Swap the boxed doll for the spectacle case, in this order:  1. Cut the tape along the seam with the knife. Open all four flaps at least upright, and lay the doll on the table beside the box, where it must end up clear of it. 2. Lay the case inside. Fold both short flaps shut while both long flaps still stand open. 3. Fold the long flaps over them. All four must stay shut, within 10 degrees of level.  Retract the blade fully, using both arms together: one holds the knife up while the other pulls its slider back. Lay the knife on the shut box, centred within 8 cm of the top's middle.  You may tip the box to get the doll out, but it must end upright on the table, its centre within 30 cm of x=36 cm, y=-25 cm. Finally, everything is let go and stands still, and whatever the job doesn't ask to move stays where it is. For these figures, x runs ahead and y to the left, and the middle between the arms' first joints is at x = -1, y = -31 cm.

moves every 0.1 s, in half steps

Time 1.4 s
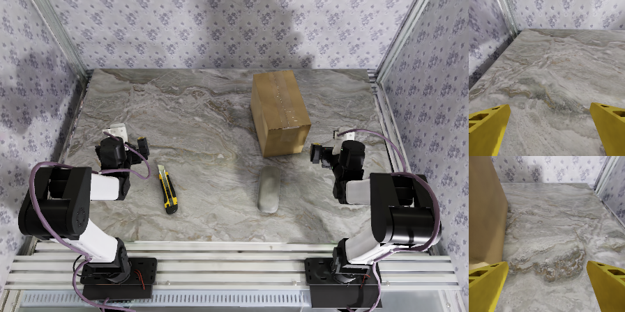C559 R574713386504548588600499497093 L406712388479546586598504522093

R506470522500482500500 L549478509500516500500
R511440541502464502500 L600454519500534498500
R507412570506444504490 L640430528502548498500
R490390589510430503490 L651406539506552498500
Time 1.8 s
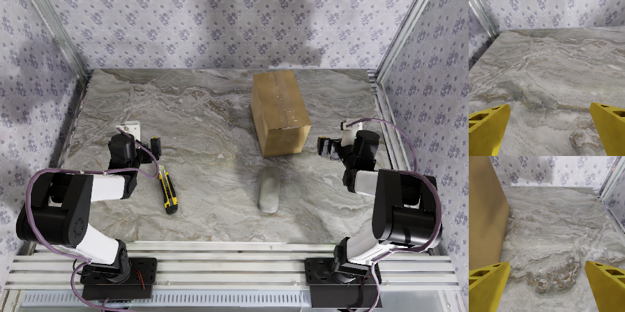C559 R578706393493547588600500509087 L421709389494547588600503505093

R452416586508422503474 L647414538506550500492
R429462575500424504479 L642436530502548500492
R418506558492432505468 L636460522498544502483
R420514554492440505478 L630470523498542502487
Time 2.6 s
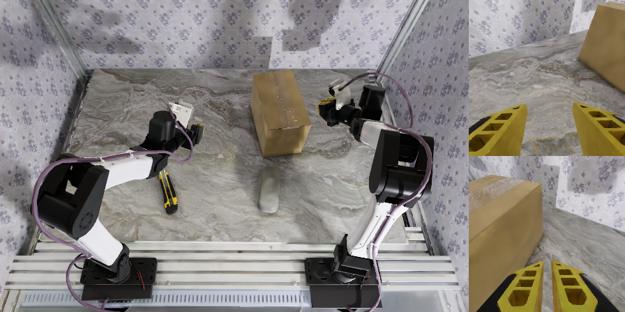C559 R563699418447544573581500559004 L464700398533547582592501462049

R440496536500460504493 L626484527504536500477
R459498511498472504500 L626484527504536500485
R471502492496484504500 L624484527504538500477
R479500493498488504500 L624486525504538498485
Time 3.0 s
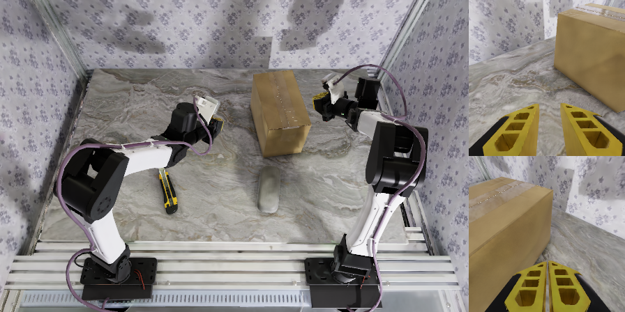C559 R559699422440544567574501567000 L483699402548546575584500446020

R482496499500490504500 L626490521504538500477
R482496499500490504500 L628492519502538500485
R484496501500492504500 L591492512502528500500
R490498501500494502500 L550494504502518500500
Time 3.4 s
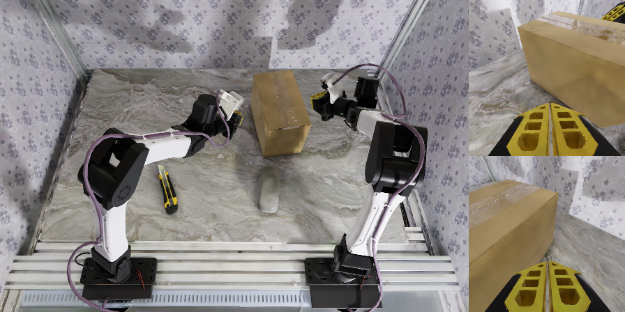C559 R557698421437543565572502569000 L500699404560545566575499433000

R494500500 L518496501502510502500
L510496503502506502500
L508494505
L508494505
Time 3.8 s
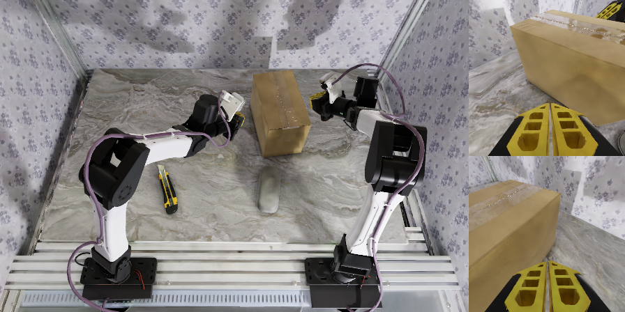C559 R557699421436542564571502570000 L501699404561546565573499431000

L508494505
L504496506
hold
hold
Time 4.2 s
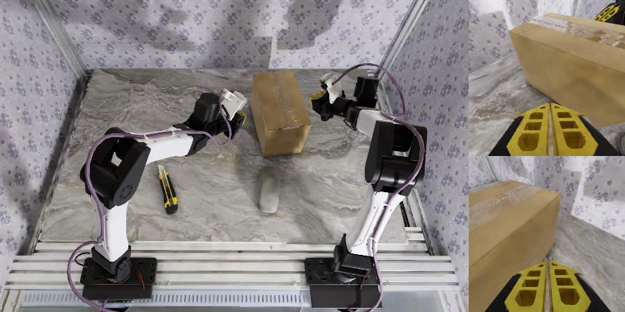C559 R557698421436542564571502570000 L502698404562545564572500431000

hold
hold
R482514497500490500500 L524504500500502500500
R459528493500478500500 L548508503502506498500
R445528488498476500500 L562512504502508498500
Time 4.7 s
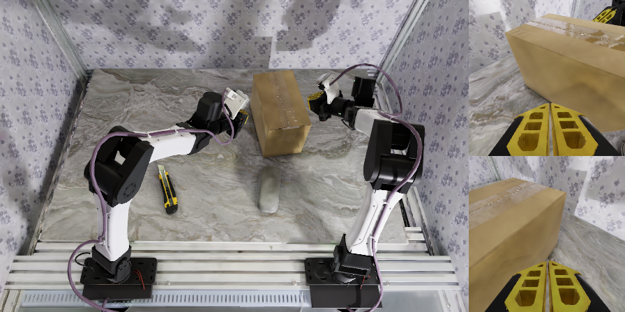C559 R554701422433542561567502574000 L505699406563545564571500430000

R441522482498480500500 L570514499500508498500
R445506482500486500500 L562504502502506498500
R449498486500492500500 L553496506
R465498486 L545496509500500498500
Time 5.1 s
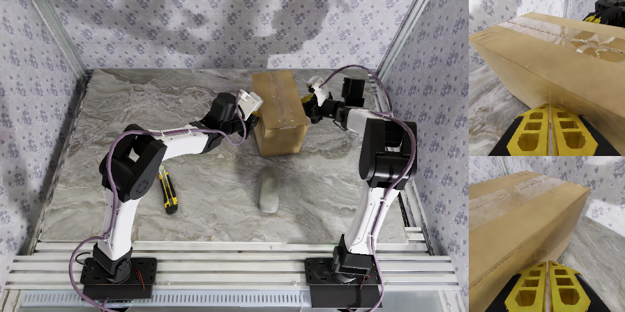C559 R548703421430544557564501577000 L513701407564545562569501427000

R471498486 L553496508500504498500
R467498482498492504500 L550494498502506496500
R460498475496488506500 L545492491502506494500
R433498465495478508500 L524490474502504494500
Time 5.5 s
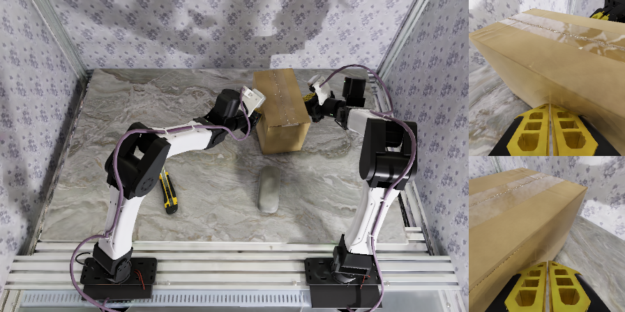C559 R550703423434545560566497575000 L515702409563547562570501428000

R411498460495472508500 L507490463502500494500
R393498455495466510500 L493490454502498494500
R376498451495458510500 L480488447502496494500
R372500449493456511500 L478468447505496492500
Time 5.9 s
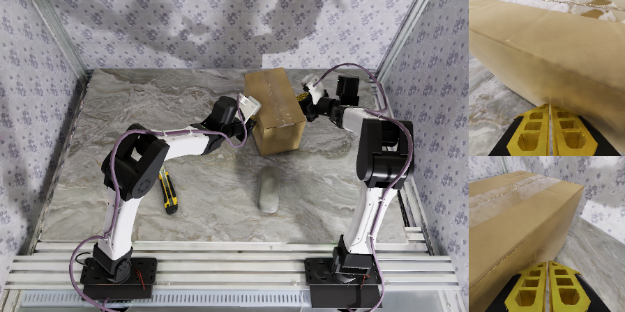C559 R543701422430543557562496579000 L510708405559552562572501430000

R376506445491456509500 L481448453509494487500
R381518440487456509500 L481438457511494487500
R387528438485458509500 L479432461511494485500
R393534437482460507500 L478428466513492485500
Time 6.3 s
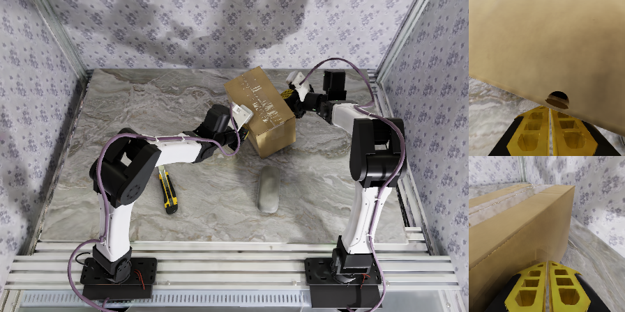C559 R530697421422540548550492586000 L503710398555557561574501432000

R399540437480462505500 L474424470513492485500
R401540437480462505500 L472422474513490485500
R405542437480464505500 L468418476515490485500
R407540434478464506500 L464418478515488485500
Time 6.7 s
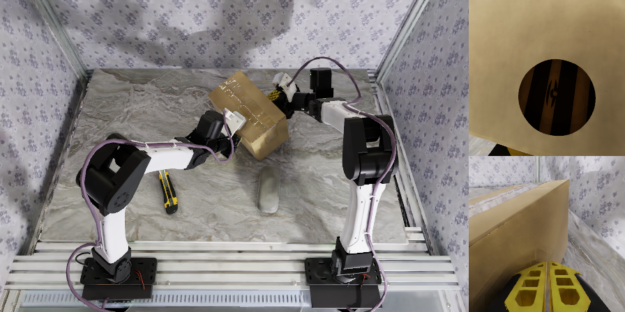C559 R519697419416539539539492592000 L497711391552560561575501434000

R405538435478464506500 L463418483515488485500
R407536434478464506500 L461418487515488485500
R407532434478464506500 L459416489515486485500
R409532432478464506500 L457418491517486485500
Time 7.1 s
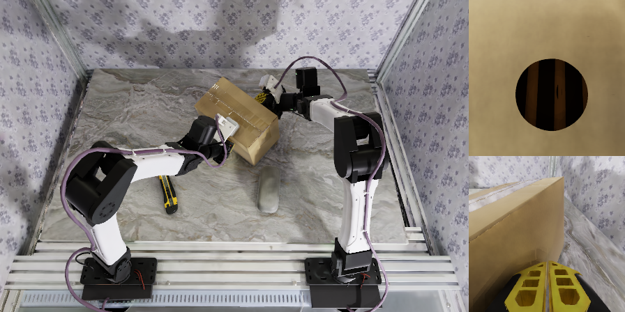C559 R508698416412539528528493596000 L491710385549564559576500435000

R411530434480464505500 L454418495517486485500
R413528434480464505500 L452418497519484485500
R415526434480464505500 L452420499519484487500
R415526434480464505500 L452422497519484487500
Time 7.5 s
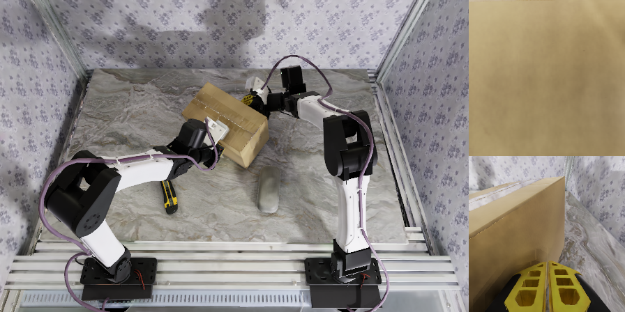C559 R497699414409538517516494598000 L483709380546567558578500438000

R417526434482466505500 L452426497519484487500
R419524434482466505500 L450428500519482487500
R419524434482466505500 L450430500519482487500
R419522436482466505500 L450432500521482486500
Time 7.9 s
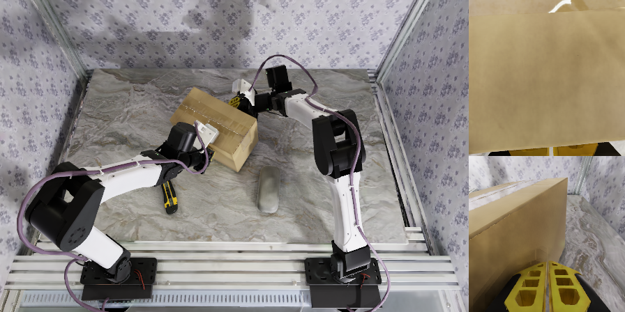C559 R487700411407537507505494600000 L476708376543569559581499441000

R421520435482466505500 L450432500521482488500
R442520440482472503500 L465434509521484488500
R462518447482478501500 L479438518521488488500
R494510472482488501500 L476434504521488488500
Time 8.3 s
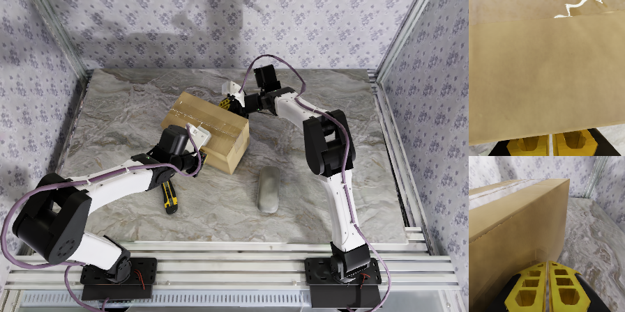C559 R480701409407537499497495600000 L471707373541570559582499443000

R514502497484496503500 L465430484521488488500
R527498518484502503500 L451428463519488491500
R543496541488508503500 L442446446510488495500
R536498534488508503500 L449488454498488502500
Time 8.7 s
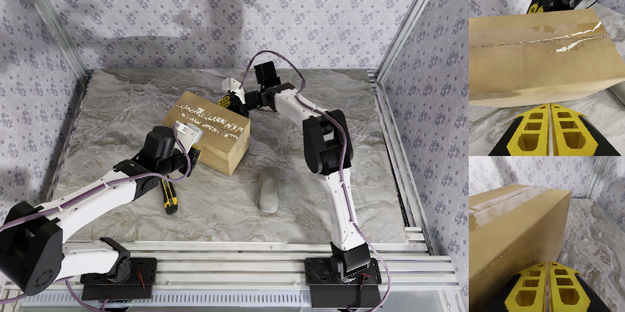C559 R481699412407535498497497600000 L468694369545560566583500444000

R534504522488506503500 L458516469492490505500
R520510503488504501500 L467530482490490505500
R512510497488502501500 L471528486492490505500
R512510497488502501500 L477522488496492502500
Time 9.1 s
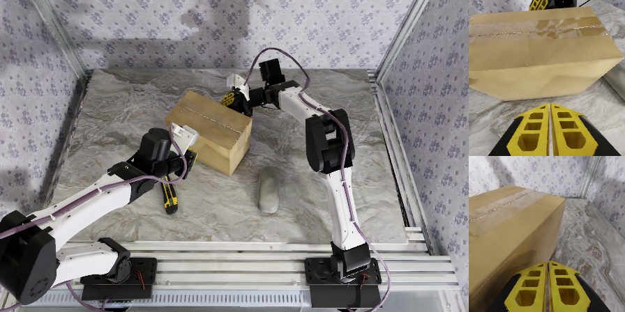C559 R483699414406535500499497600000 L465695367543562565583500445000

R512510497488502501500 L479518489496492502500
R510510495490502501500 L481510493498492502500
R510512497492502499500 L488496499502494500500
R510512499494502498500 L494494500
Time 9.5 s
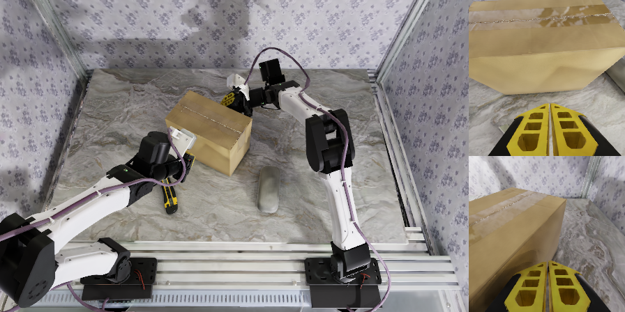C559 R483699413406534499499500600000 L463697365541564565585500447000

R508512499 L496498500
R506510500
R504510498
R500506498
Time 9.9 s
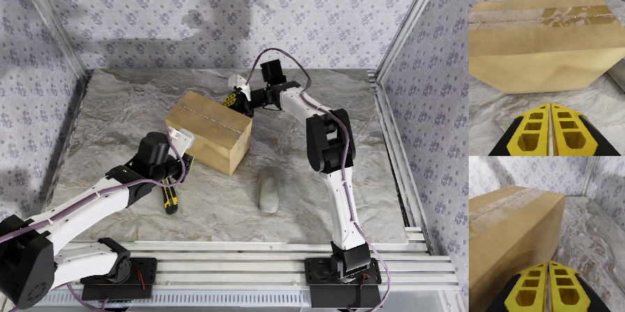C559 R485700413406535499500502600000 L463697365540564566585501448000

hold
hold
hold
R521454515498514496514 L484462501496506502500
R542408527493526490510 L466424502492514507500
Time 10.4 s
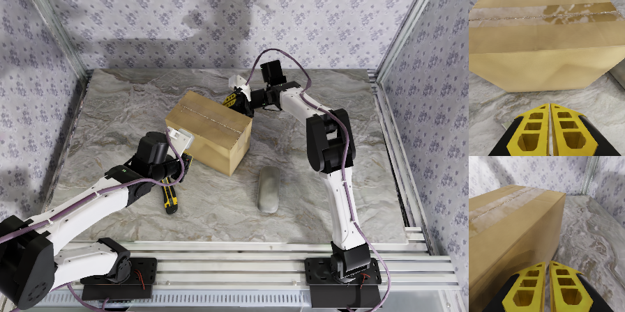C559 R485701413407535499501505600007 L460696366538565565586501449000

R554366520491544485519 L450386504491522509514
R557320510495558480510 L452364499491532509510
R525314460503564480515 L455396481483540511527
R498342416505564480509 L458436469475542514519
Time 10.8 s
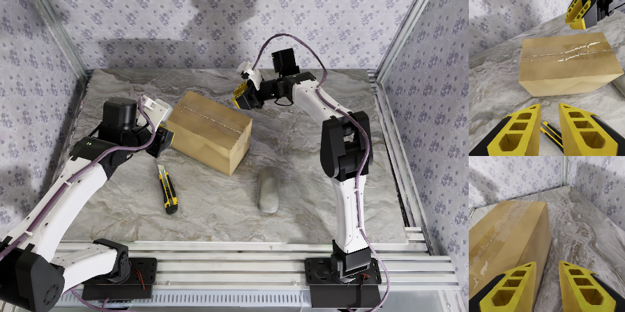C559 R494686411413547517527514595027 L448673372539565565584504446024

R472402384501564480513 L465476464471542514532
R447440379503564480508 L471492464471542512522
R450452385505568482512 L474492466474540508532
R462444394509574483508 L476482472480538505522
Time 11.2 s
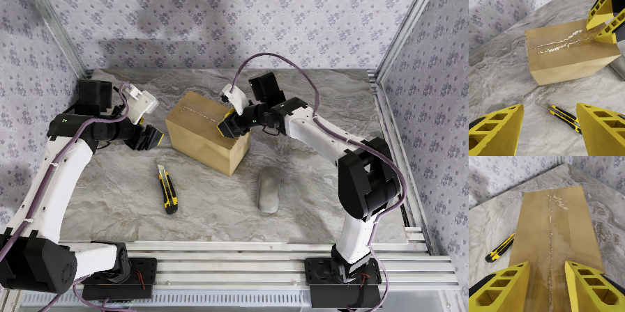C559 R485685384428563529549517586043 L439669371540575553577504436066

R469432402513576485512 L476476476482536503532
R473430404513578489508 L476476478482536503522
R473454408511576489510 L492484476486530501511
R480482411507576487506 L508494475488524497500
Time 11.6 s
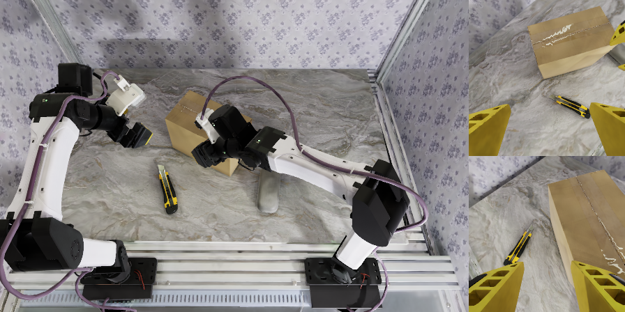C559 R474683361444570544569510572056 L432666371541579546571504430092

R479508427507570489506 L520500473490520495500
R472518442509564491500 L521496482493516492500
R457532465512556495500 L519494489495512492500
R450536473514550499500 L518492493495510492500
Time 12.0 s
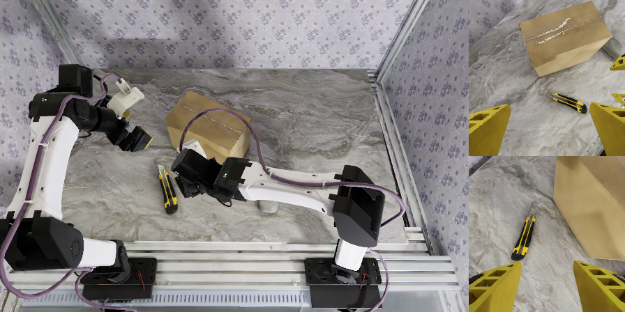C559 R467695347463577552584503555060 L434666369544580542568502426092

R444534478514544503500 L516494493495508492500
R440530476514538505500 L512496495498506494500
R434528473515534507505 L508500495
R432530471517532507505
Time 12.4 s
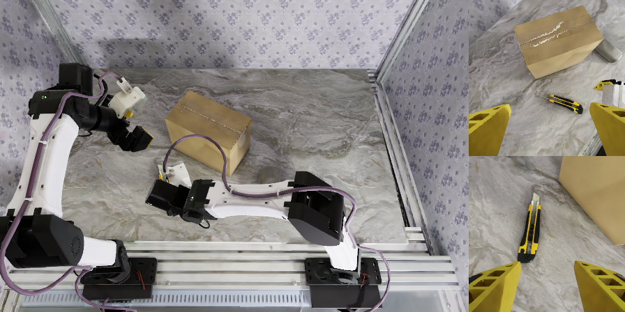C559 R457709339474579555590500543064 L435666368547579539565499424092

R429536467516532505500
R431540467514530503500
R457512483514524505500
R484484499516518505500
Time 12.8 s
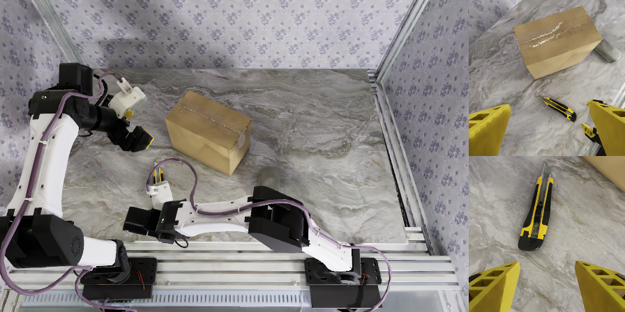C559 R447721332480580556594499535065 L435665368548579539565499424092

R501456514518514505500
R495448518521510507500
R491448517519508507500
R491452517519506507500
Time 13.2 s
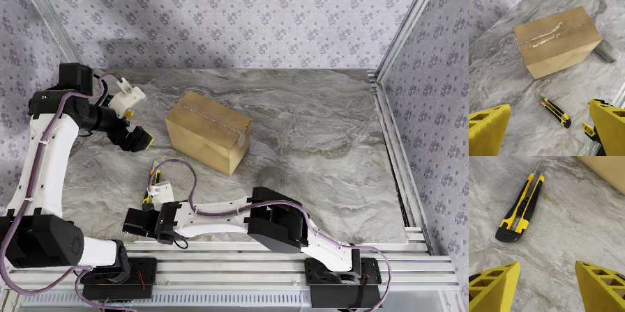C559 R448720333481579558595500531065 L435665368548579539565499424092

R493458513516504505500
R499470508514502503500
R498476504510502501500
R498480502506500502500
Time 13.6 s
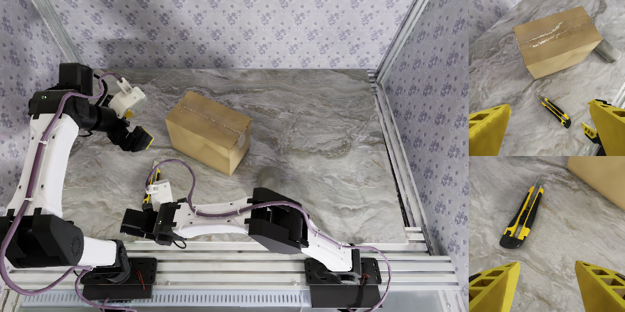C559 R447717334482576563595498530065 L435665368548579539565499424092

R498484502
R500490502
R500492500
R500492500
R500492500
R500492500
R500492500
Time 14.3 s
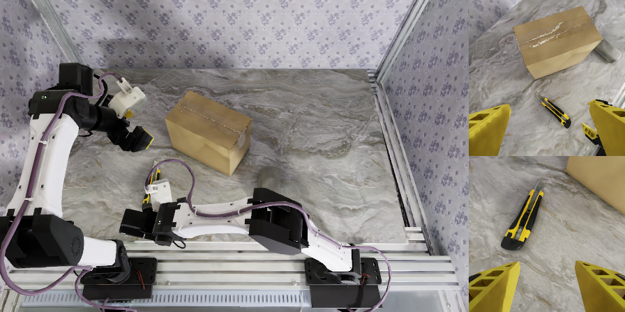C559 R447716334482575564596498529065 L435665368548579539565499424092

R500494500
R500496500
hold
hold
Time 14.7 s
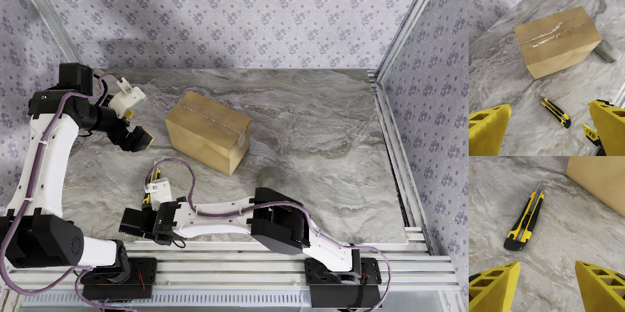C559 R447715334481574564596499529065 L435665368548579539565499424092

R502504500
R502504500
R502504500
R502504500
R477510520498500500512
R455516541498500500512
R430520557498498500516
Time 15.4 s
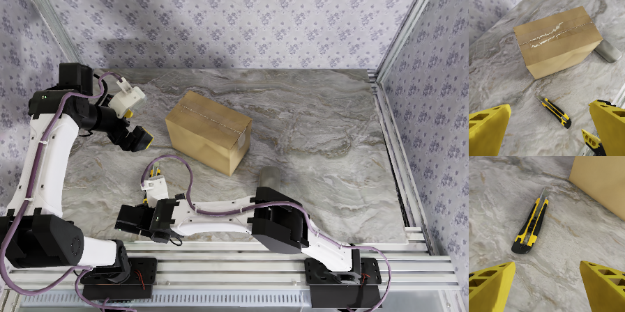C559 R442710336477573564595503530078 L435665368547579540565499424092

R427548571498500494511
R449588566497500486512
R464608553495498480507
R484616531495496480500
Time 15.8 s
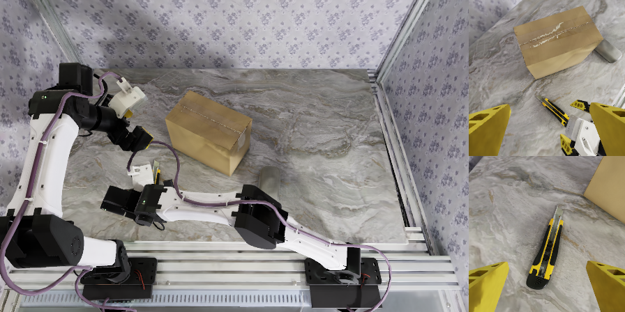C559 R432714346478572565596503529092 L435665368547579540565499424092

R491612521495496486500
R499602512495498488500
R497596510495498492500
R499590510496500494500
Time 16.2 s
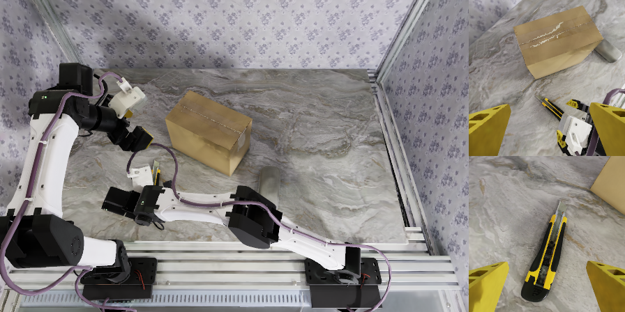C559 R431720347479574564595500531092 L435666368547579539565499424092

R499582508496500494500
R505574510496500494491
R511570511496500494491
R515570511496502494485
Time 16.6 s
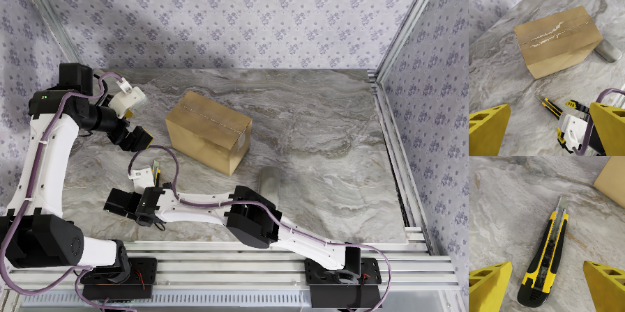C559 R432723348480574564595499531082 L435666368547579539565499424092

R517560513496502496489
R511540513498502500484
R509530513498500502490
R509518513498500504485
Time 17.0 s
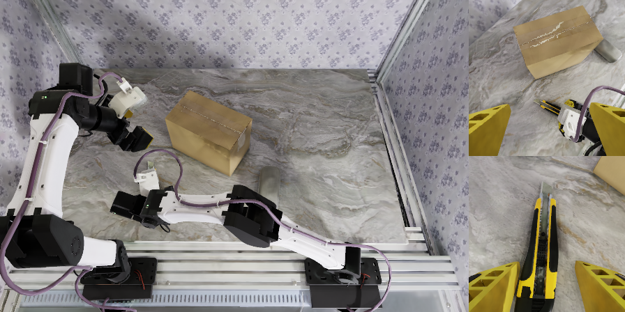C559 R435728348482575564595497531062 L435666368547579539565499424092

R511512515498500504490
R507510514498500502494
R503510512
R501510510
